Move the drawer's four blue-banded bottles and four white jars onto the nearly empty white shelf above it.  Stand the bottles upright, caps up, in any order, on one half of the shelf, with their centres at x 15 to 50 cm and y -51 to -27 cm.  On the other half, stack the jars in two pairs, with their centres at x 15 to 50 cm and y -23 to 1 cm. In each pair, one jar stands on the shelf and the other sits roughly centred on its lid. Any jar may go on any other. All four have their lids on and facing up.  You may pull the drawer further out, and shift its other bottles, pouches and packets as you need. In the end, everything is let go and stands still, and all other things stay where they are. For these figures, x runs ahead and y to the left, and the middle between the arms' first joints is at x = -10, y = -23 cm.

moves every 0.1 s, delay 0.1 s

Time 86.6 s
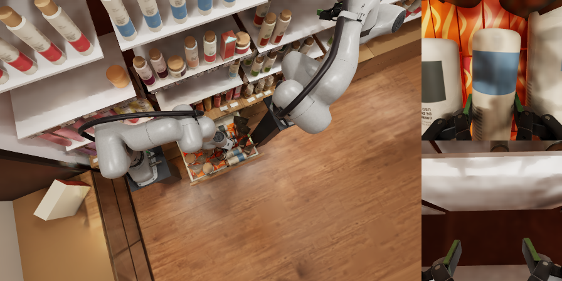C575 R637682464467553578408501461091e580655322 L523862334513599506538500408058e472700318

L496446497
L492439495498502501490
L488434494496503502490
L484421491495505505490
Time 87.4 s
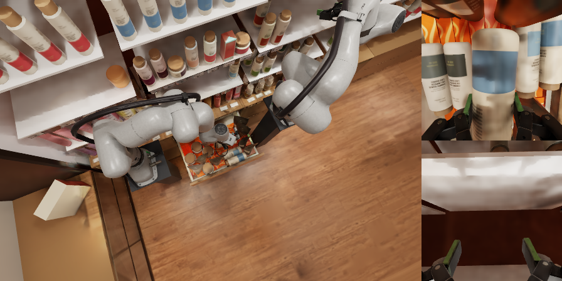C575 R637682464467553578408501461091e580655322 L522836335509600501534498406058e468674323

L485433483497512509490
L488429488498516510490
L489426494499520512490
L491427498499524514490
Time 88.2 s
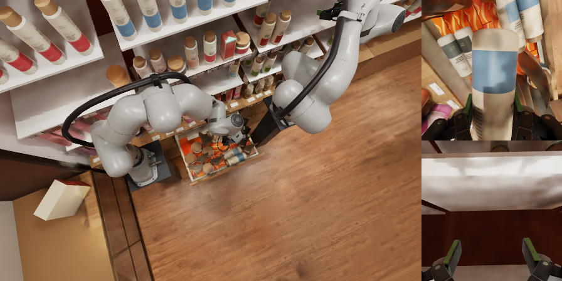C575 R637682464467553578408501461091e580655322 L519803335484599502501502400058e455649324

L506458504502527514490
L506461504503527514490
L506462504504527515490
L506463504505527515490
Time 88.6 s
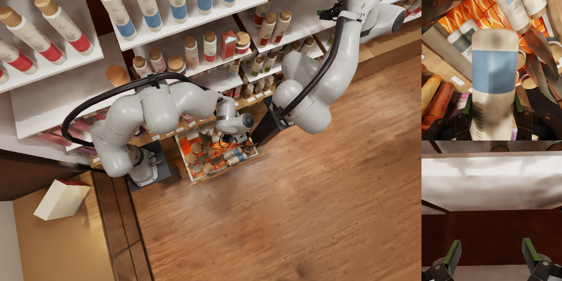C575 R637682464467553578408501461091e580655322 L519794339471595511476504403058e455647322

L506463504506527515490
L506465505506527514490
L505466507507526514490
L504467509508526514490
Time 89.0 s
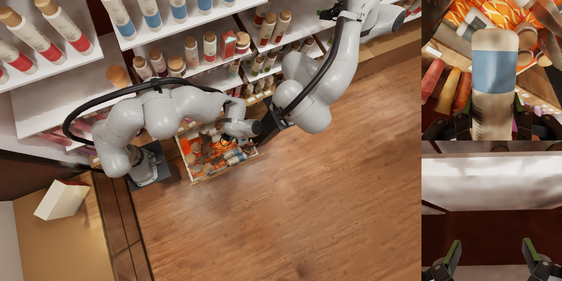C575 R637682464467553578408501461091e580655322 L520786342462589526453506412058e456647318

L503468511509526515490
L502468512510526515490
L501467513510525515490
L501467515511525514490
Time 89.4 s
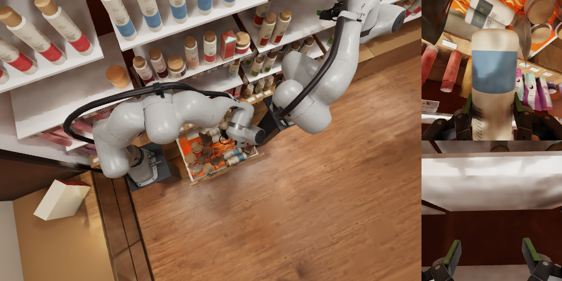C575 R637682464467553578408501461091e580655322 L521780347460580544433507426058e458647314

L500466517511525514490
L499464519512525513490
L496463520513524513490
L492461521514524512490
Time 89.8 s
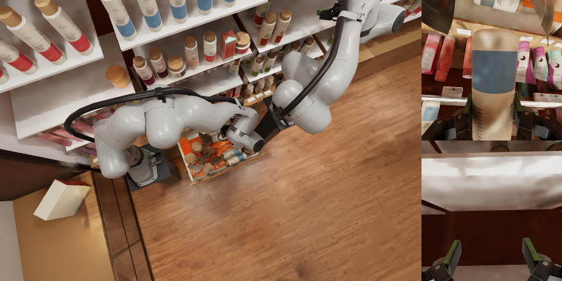C575 R637682464467553578408501461091e580655322 L523775355464569563417507445058e459647311

L489459521515524512490
L487457522516524512490
L486455523516524511490
L485455525516524510490
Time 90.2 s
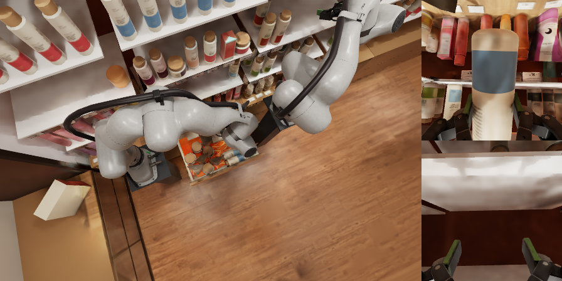C575 R637682464467553578408501461091e580655322 L523768364475554580406507466058e458645308

L485455526516523509490
L484456527516523507490
L484458527516522505490
L483460529516522504490
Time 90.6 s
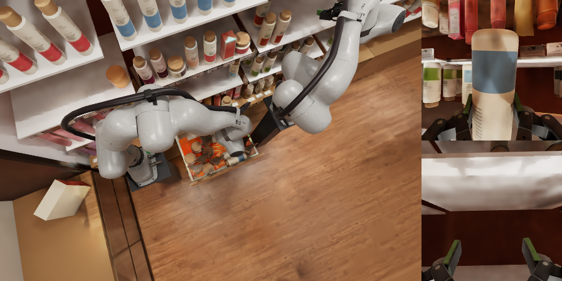C575 R637682464467553578408501461091e580655322 L522760376492537593401504490058e454641307

L482462529516522503490
L484469518511516503490
L484479515508512502490
L487485512506510502490
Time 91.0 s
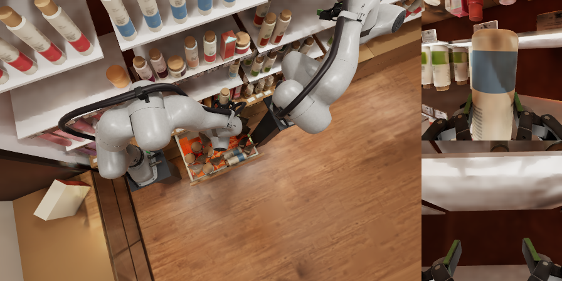C575 R637682464467553578408501461091e580655322 L518754387510522597400502510058e451637308

L490488512506509501490
L490490510505507501490
L491490509504505501490
L493490508503504501490
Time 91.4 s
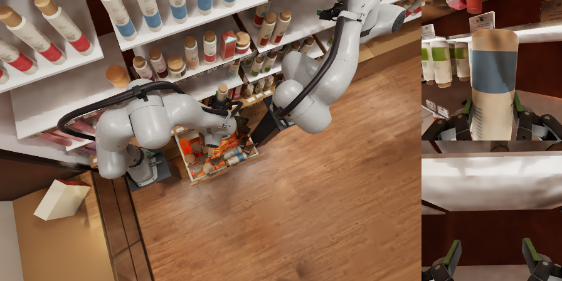C575 R637682464467553578408501461091e580655322 L516753392518517597402501518058e451637309

L495489507503503501490
L496490505
L497487506
L498484506
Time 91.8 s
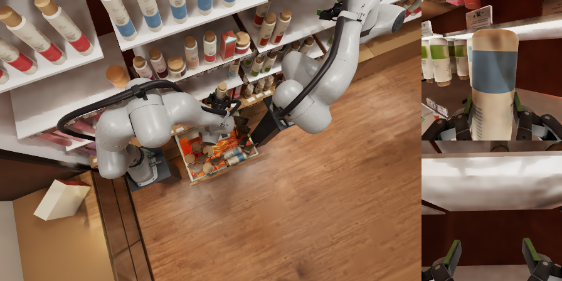C575 R637682464467553578408501461091e580655322 L515752395521515597402501521058e450637310

L498484504
L499485502
L500485500
L500486498
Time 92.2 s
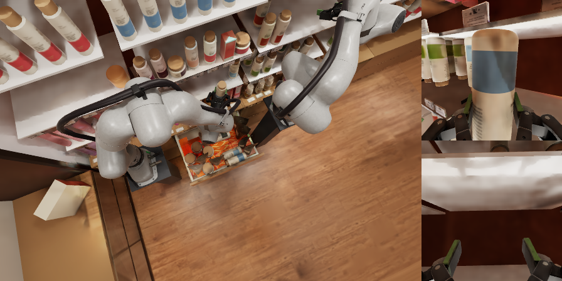C575 R637682464467553578408501461091e580655322 L515752397521514597402500521058e450637310

L501486498
L500486498
L500486498
L499489498
L497493497
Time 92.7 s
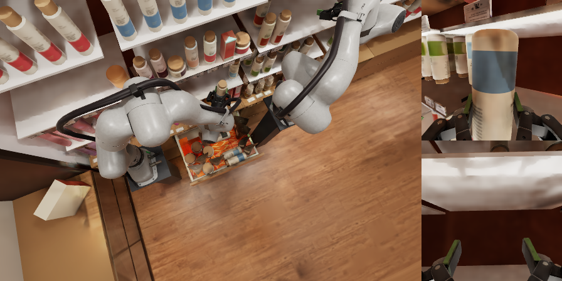C575 R637682464467553578408501461091e580655322 L516750397521514597402501521058e449636310

L495497497
L495501497
L497502498
L499502499
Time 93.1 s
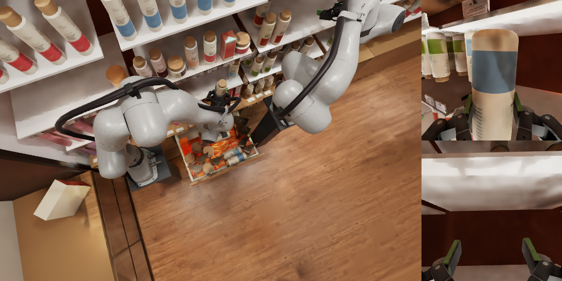C575 R637682464467553578408501461091e580655322 L515748397521514597402500522058e448634310

hold
L502500500
L502500500
L502500500
L502500500
L502500501
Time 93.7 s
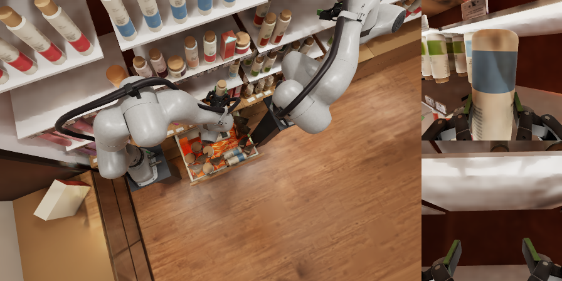C575 R637682464467553578408501461091e580655322 L515749396521515597402500522058e448634310

hold
L501500502
hold
L504501511500500499490
L506502521499500498490
L510504534498500497490
L512508544496499496490
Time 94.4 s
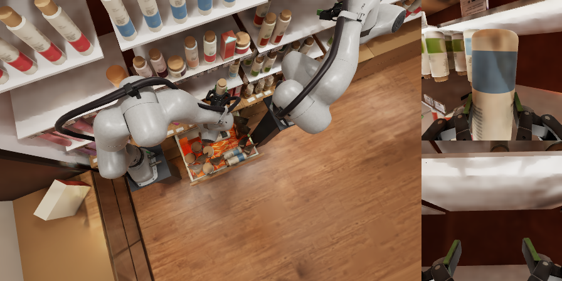C575 R637682464467553578408501461091e580655322 L515747399521514597402500522058e448634310

L511512544496499496490
L512516547496499496490
L514519547496500496490
L513520538496500496490
